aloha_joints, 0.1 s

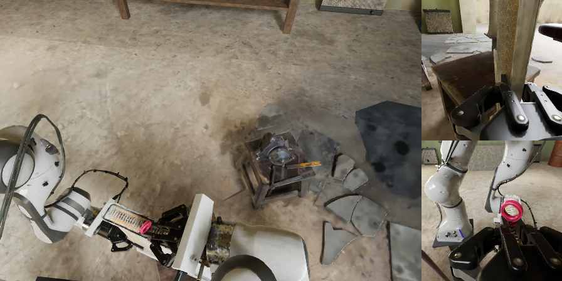R joints -4 -57 69 -142 130 133 88, 175 115 410, 15 93 -33, 99 -16 0, 18. L joints -10 31 5 -153 -79 98 2, 209 219 60, -29 -94 -17, -96 29 1, 23. Camera 35 -45 978, 58 5 -81, 9 -100 0
[-0.172, 0.534, 0.094, -2.678, -1.379, 1.706, 0.043, 0.26, -0.070, -0.998, 1.202, -2.483, 2.274, 2.322, 1.533, 0.21]

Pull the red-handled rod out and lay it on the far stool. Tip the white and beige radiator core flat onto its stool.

[-0.170, 0.526, 0.093, -2.683, -1.376, 1.707, 0.039, 0.00, -0.066, -0.996, 1.194, -2.481, 2.263, 2.317, 1.537, 0.00]
